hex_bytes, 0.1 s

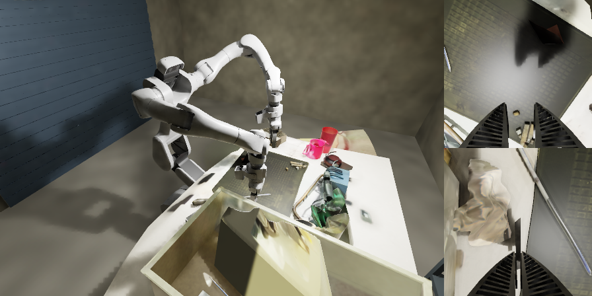R 156 841 750, 4 100 -2, 36 1 93, 6. L 290 706 1076, 10 99 0, -1 0 100, 41. Base. Camera 900, 0 56 83, 100 0 0

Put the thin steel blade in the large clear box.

8108097D0800800800F90800800800800800800A6A800800800
